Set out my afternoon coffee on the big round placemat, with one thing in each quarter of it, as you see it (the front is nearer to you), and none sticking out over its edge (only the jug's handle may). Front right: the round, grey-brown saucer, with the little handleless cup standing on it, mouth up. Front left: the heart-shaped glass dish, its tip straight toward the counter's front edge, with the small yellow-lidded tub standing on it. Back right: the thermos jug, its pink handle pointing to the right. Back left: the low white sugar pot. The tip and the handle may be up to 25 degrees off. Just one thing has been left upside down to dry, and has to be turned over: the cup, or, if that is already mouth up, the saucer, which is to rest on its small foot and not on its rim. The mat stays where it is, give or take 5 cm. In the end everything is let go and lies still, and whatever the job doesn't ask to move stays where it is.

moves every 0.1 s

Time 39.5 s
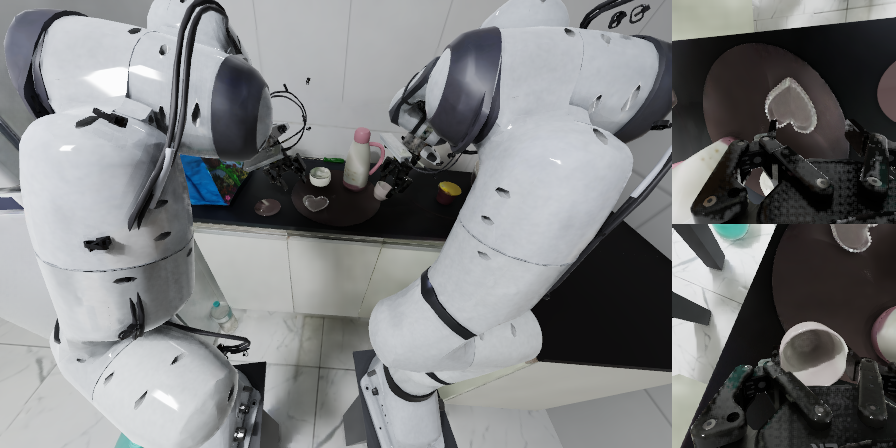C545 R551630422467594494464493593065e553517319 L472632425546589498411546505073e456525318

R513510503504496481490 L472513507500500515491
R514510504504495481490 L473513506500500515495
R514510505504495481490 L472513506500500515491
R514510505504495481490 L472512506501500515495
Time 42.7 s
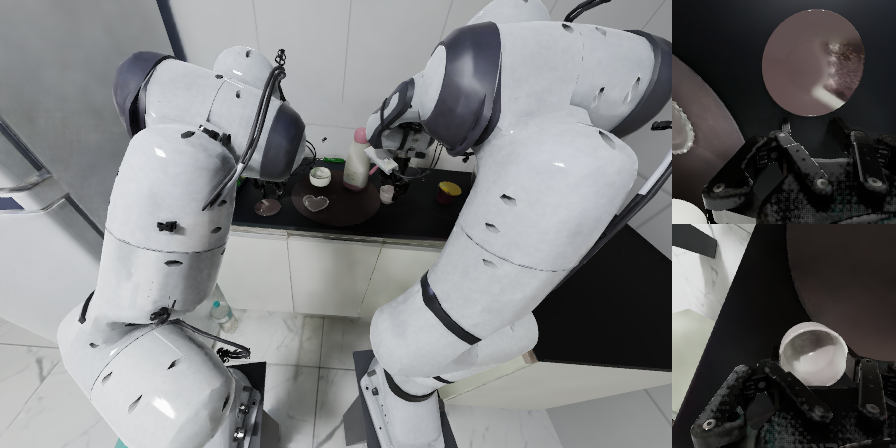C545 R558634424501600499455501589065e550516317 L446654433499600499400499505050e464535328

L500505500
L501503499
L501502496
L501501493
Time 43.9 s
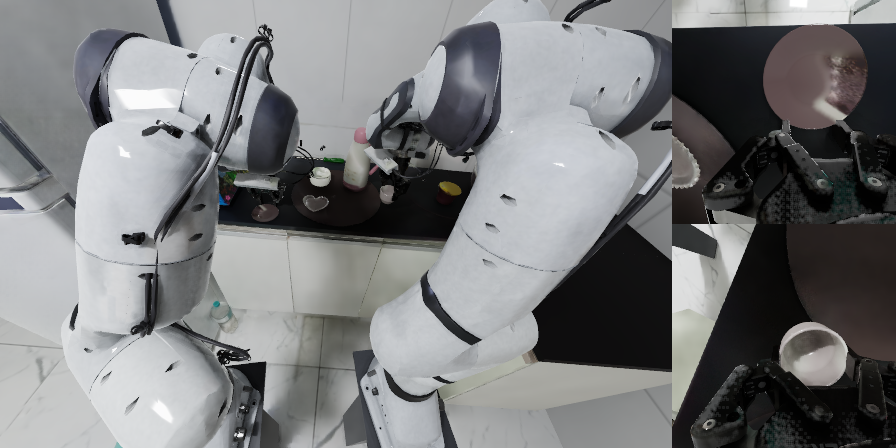C545 R558634424501600499455501589065e550516317 L445655422500600500400500506050e463529321

L499499489
L499499493
L500500494
L501500491
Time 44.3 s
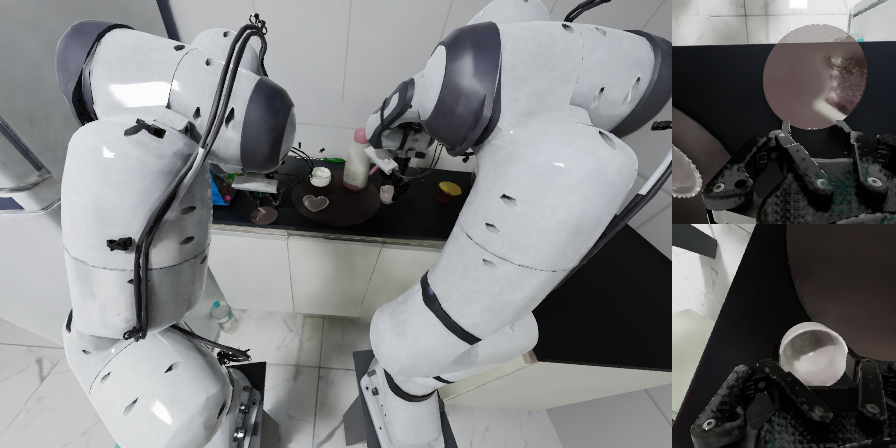C545 R558634424501600499455501589065e550516317 L445655418500600500400500506050e462527319

L500499491
L500499491
L500499492
L500499495
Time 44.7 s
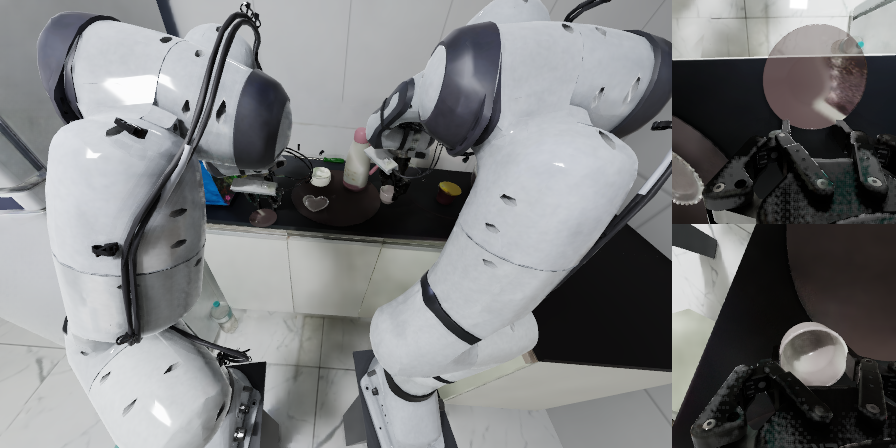C545 R558634424501600499455501589065e550516317 L445655416500600500400500505050e461526317

L500499498
hold
hold
hold
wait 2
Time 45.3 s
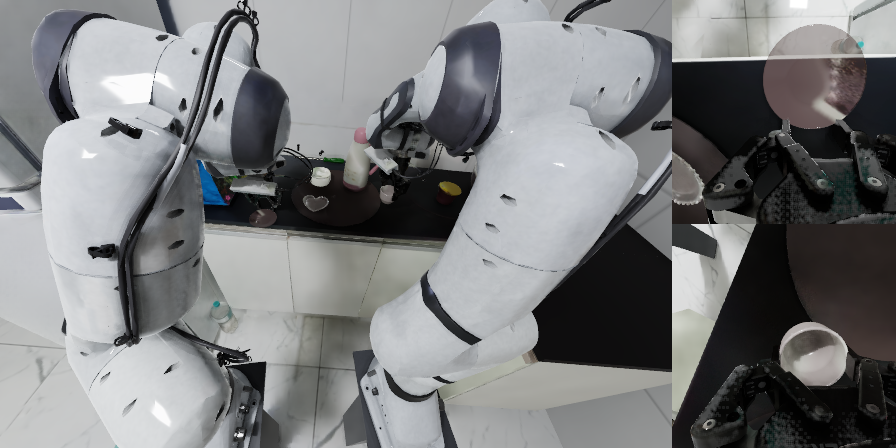C545 R558634424501600499455501589065e550516317 L445655415500600500400500506050e461525316

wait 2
L500490501
L500480502
L499474492500496495500
L497477483501493490500
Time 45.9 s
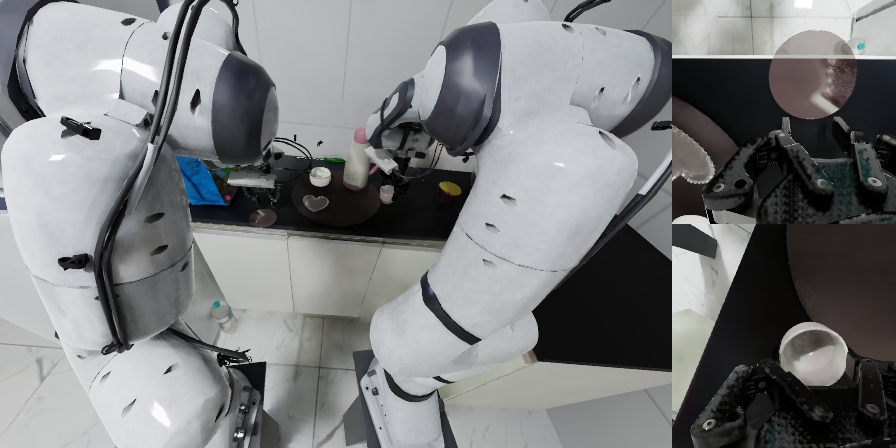C545 R558634424501600499455501589065e550516317 L445647414504600501400504501050e457522312

L495487477503492486500
L496494479504491485500
L497498481504490485500
L498497481504491484500
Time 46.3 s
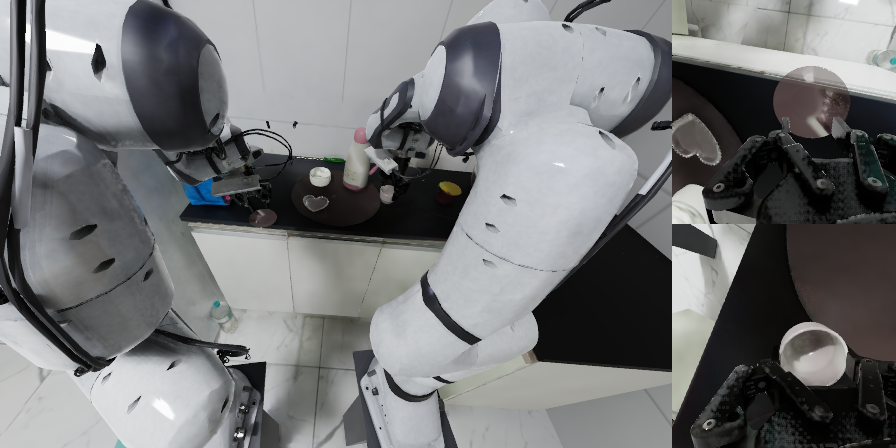C545 R558634424501600499455501589065e550516317 L443644405525597507404525488050e448516303

L497495481504491484500
L497496480504490484500
L498496481504490484500
L497495481504491484500
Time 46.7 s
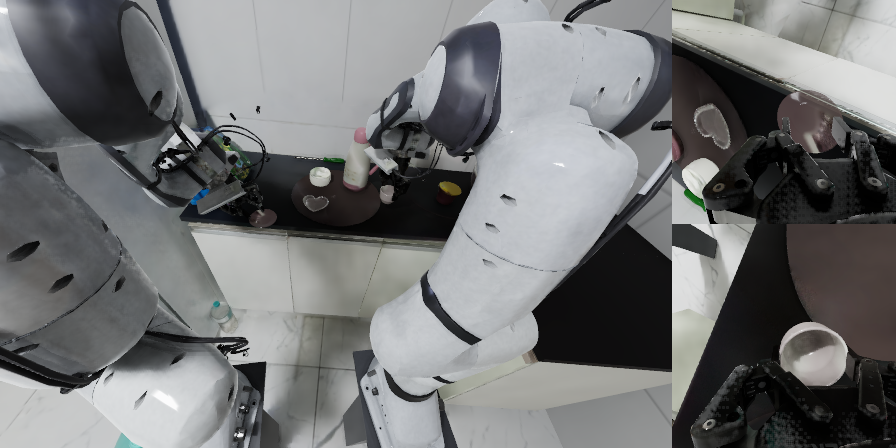C545 R558634424501600499455501589065e550516317 L442642396544588517415547476050e441513295

L496495482504491484500
L497495483504490485500
L497498485506488486500
L497499488507488487500
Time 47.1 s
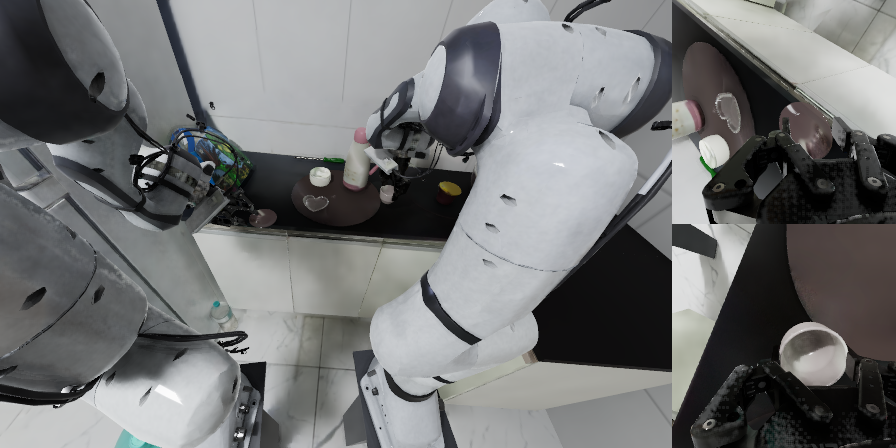C545 R558634424501600499455501589065e550516317 L440641390557577528430563467050e436512289

L497501491508487489500
L497502494508486490500
L498502496509485491500
L497503496509485492500
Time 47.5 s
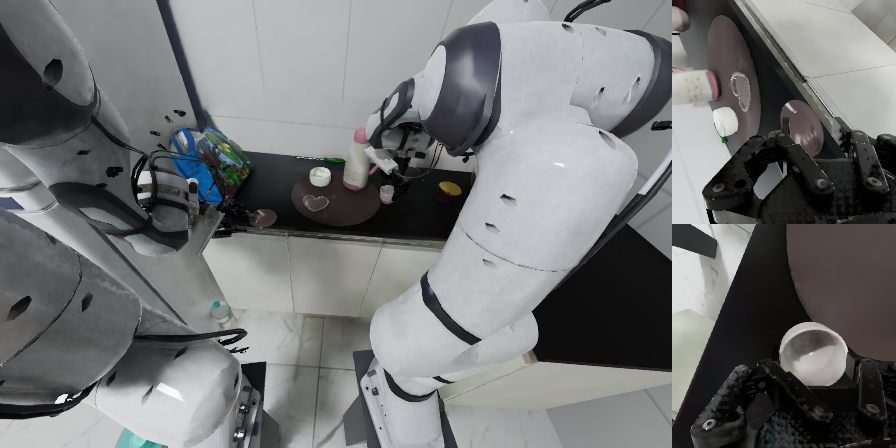C545 R558634424501600499455501589065e550516317 L439642386560562550451578462050e433512285

L496503496509485492500
L496503496509486492500
L496504497510486492500
L496505498509485492500
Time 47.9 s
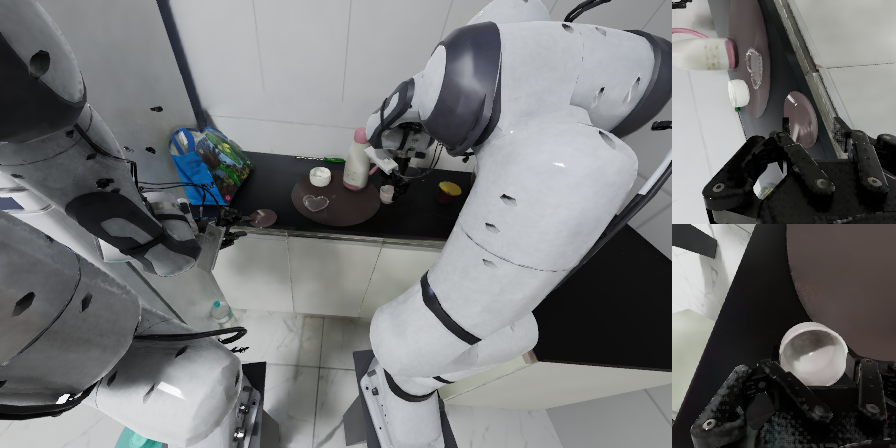C545 R558634424501600499455501589065e550516317 L438643384556550566467587463050e432512284

L497510500509485493500
L497512502510485494500
L497516505510486495492
L498517506509488497492
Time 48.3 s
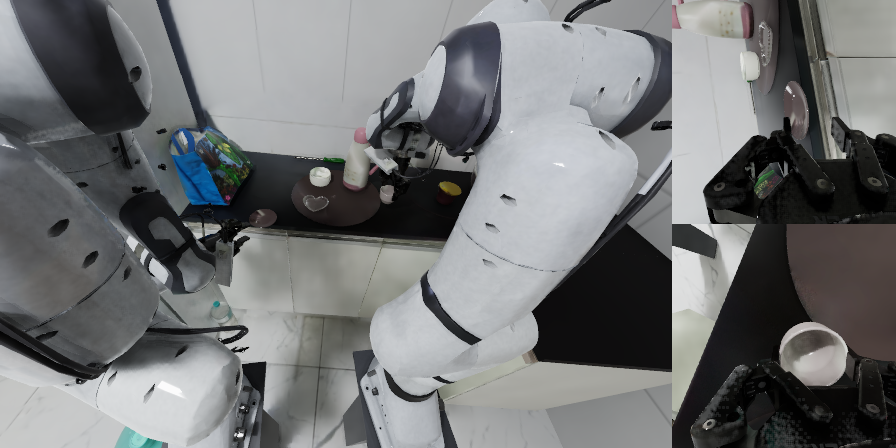C545 R558634424501600499455501589065e550516317 L438649383543533584485594470045e437514297

L499514507507490498494
L499508506504494499500
L499504507502497500500
L498502509502498500500
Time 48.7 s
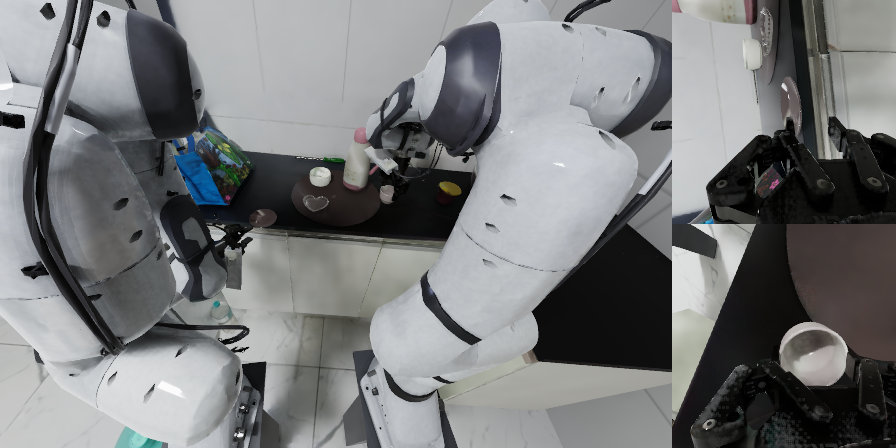C545 R558634424501600499455501589065e550516317 L438652385538528588490596473042e442518308

L500503509502498500500
L500505508502498500500
L500503509502497500500
L500504509502497501500
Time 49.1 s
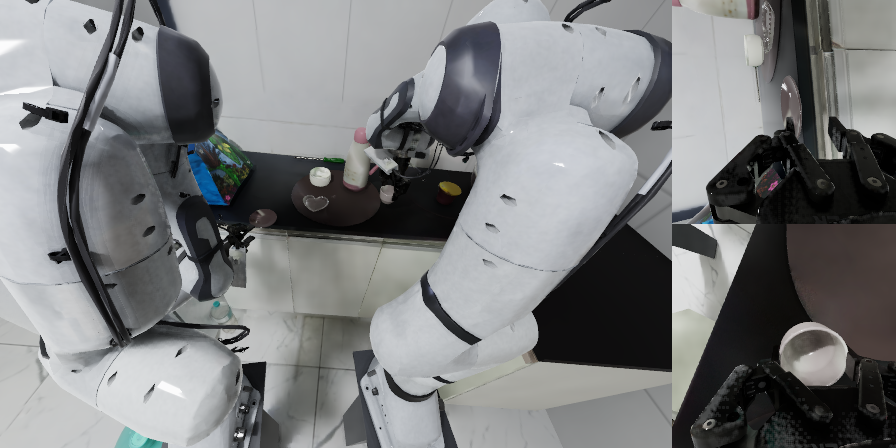C545 R558634424501600499455501589065e550516317 L439653388535526590491596475042e444520312

L499503506
L498501504
L497499503
L497499502
L497499502
L497499502
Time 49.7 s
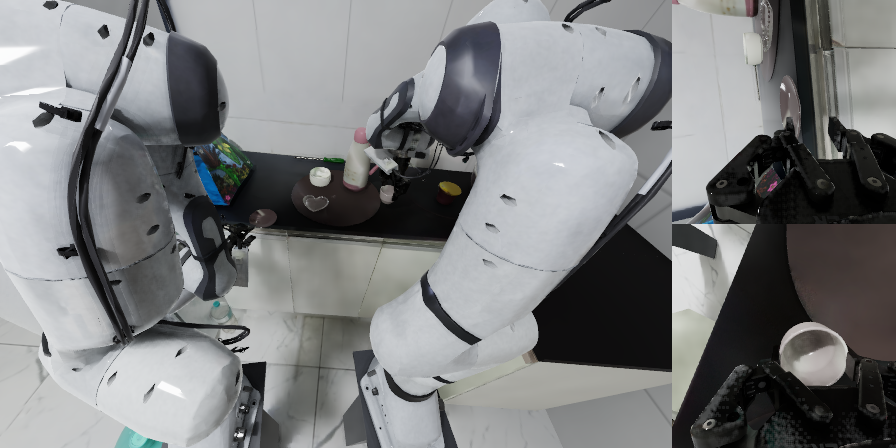C545 R558634424501600499455501589065e550516317 L439654389535526590491597476042e445521313

L498499502
hold
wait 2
L503500507
L505500515
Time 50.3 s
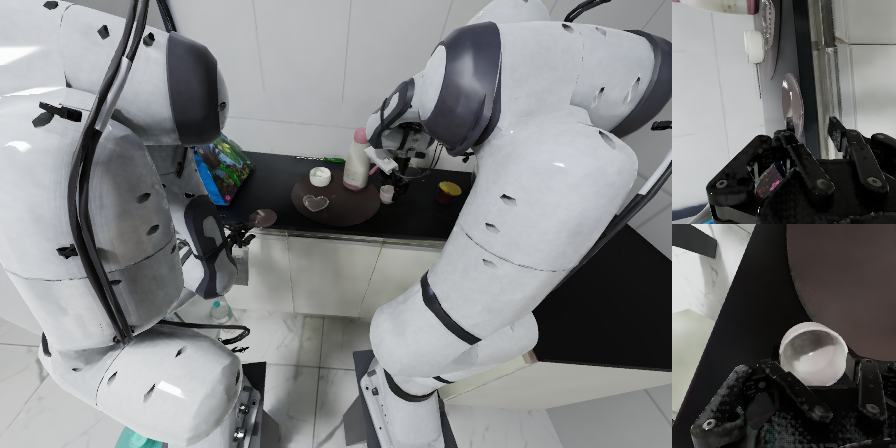C545 R558634424501600499455501589065e550516317 L439653390534526590490597476042e445521313

L507502517
L506503515
L503502507499500499460
L501501503499500499460
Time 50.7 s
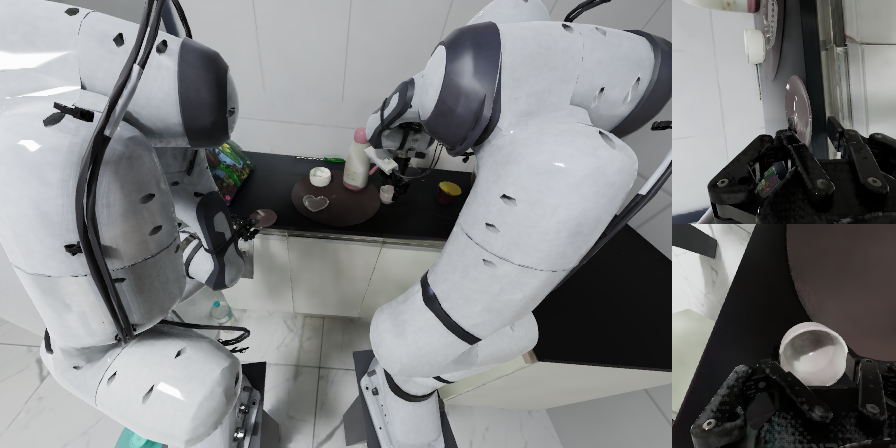C545 R558634424501600499455501589065e550516317 L441654396534526590491597476034e447522315

L500501499500500500461
L501500499500501500472
L501500499500501500482
L500500500500500500492
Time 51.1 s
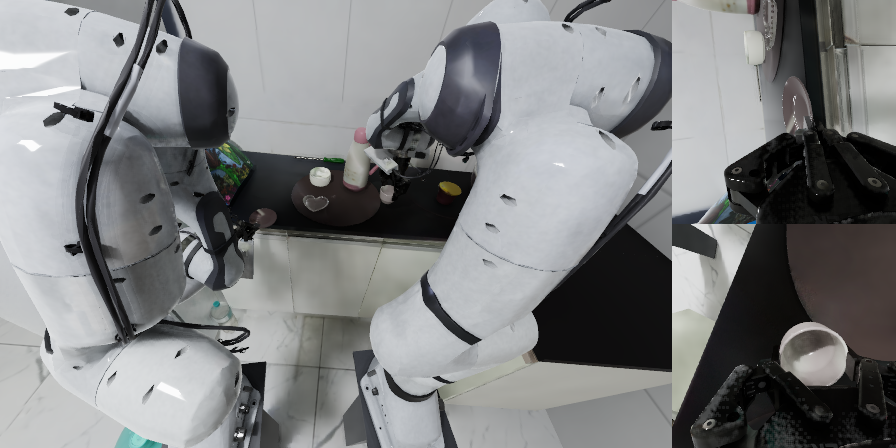C545 R558634424501600499455501589065e550516317 L441654395535526590491597476004e447522315

hold
hold
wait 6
L501501501
hold
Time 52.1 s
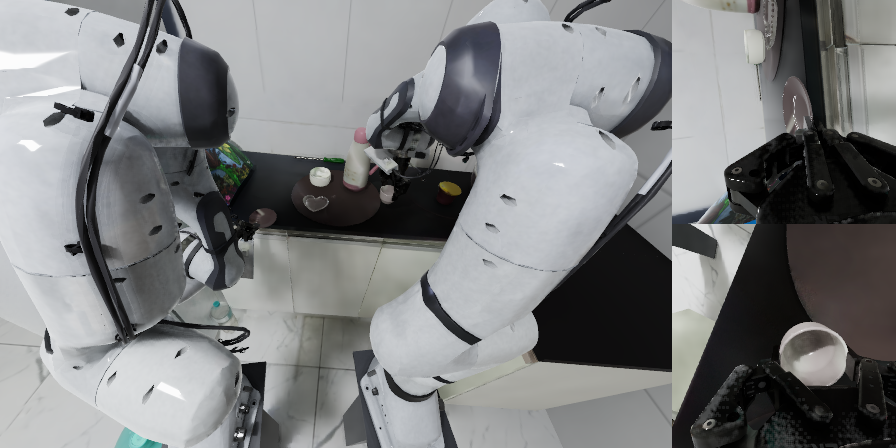C545 R558634424501600499455501589065e550516317 L441654396534526590491597476004e447522315

L501500502
hold
hold
L500494501
L500488501
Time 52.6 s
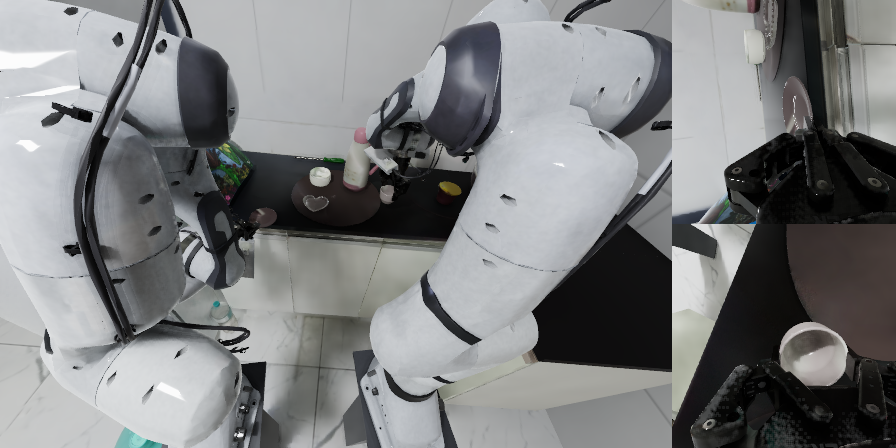C545 R558634424501600499455501589065e550516317 L442653396534526590491597476004e446521313

L503474509
L506465516
L505476513
L501494503
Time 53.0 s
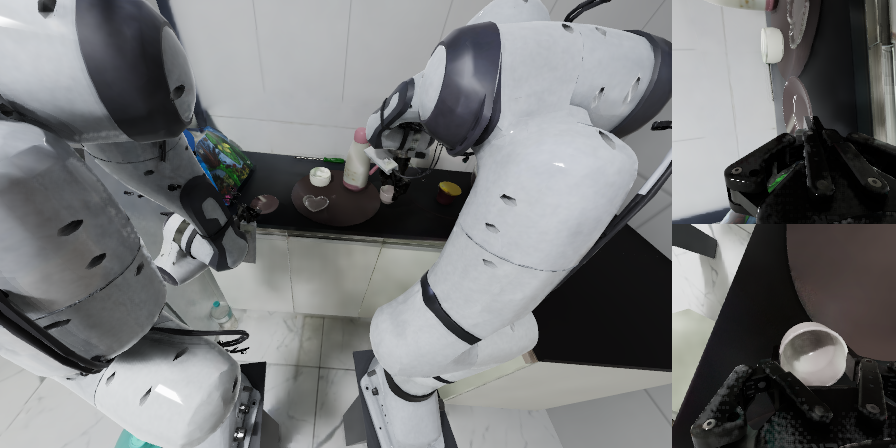C545 R558634424501600499455501589065e550516317 L443642401534526591491597476004e442515301

L499504497
hold
L498497501
hold
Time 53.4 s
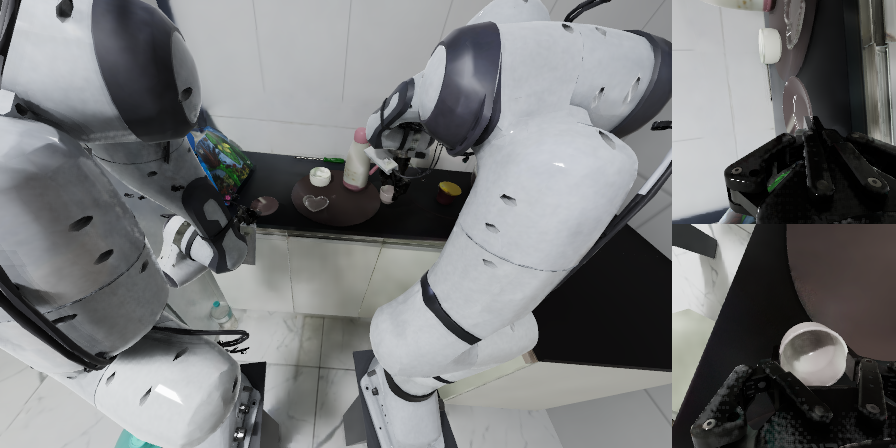C545 R558634424501600499455501589065e550516317 L443643401534526590491597476004e443516303

hold
hold
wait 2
L512500503499502501497
L524500506498504501497
